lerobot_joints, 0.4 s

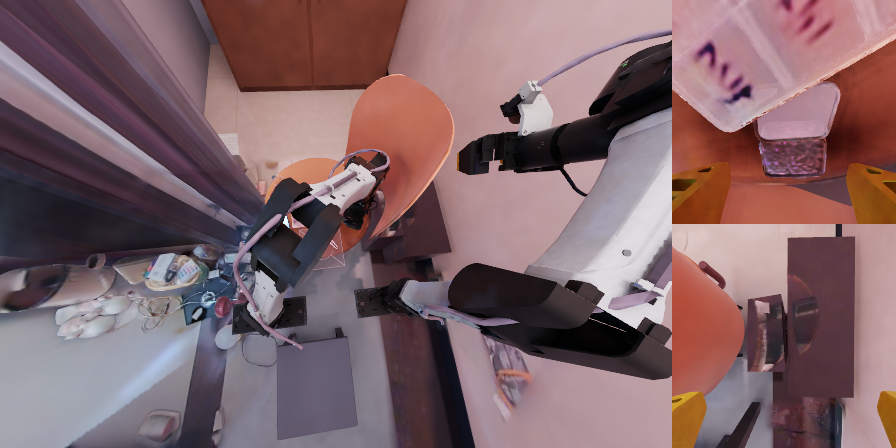R joints -40 90 108 -87 -17 -37, 278 -346 313, 46 1 -89, 1 -100 -1, 94. L joints -44 122 88 -53 8 -104, 280 -121 30, -5 -13 -99, 87 -50 2, 63. Camera 63 15 631, 30 -9 -95, -11 -99 6
{"right_j1.pos": -39.9, "right_j2.pos": 90.1, "right_j3.pos": 108.1, "right_j4.pos": -87.0, "right_j5.pos": -17.4, "right_j6.pos": -37.0, "right_grip.pos": 100, "left_j1.pos": -43.8, "left_j2.pos": 122.5, "left_j3.pos": 88.1, "left_j4.pos": -53.0, "left_j5.pos": 8.2, "left_j6.pos": -104.1, "left_grip.pos": 67}

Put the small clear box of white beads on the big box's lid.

{"right_j1.pos": -39.9, "right_j2.pos": 90.1, "right_j3.pos": 108.1, "right_j4.pos": -87.0, "right_j5.pos": -17.4, "right_j6.pos": -37.0, "right_grip.pos": 100, "left_j1.pos": -43.2, "left_j2.pos": 123.9, "left_j3.pos": 87.7, "left_j4.pos": -51.1, "left_j5.pos": 8.2, "left_j6.pos": -103.7, "left_grip.pos": 67}
